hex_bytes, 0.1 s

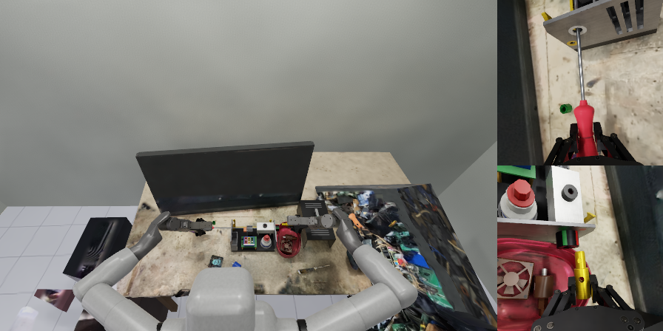R 224 1037 579, -57 74 36, 1 -43 90, 18. L -213 1072 576, 50 79 36, 0 41 -91, 20. Camera 1149, 1 72 70, 100 -1 0

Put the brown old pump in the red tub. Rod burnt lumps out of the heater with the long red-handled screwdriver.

800800800800800800FFF82B80081B7F8812808FFF
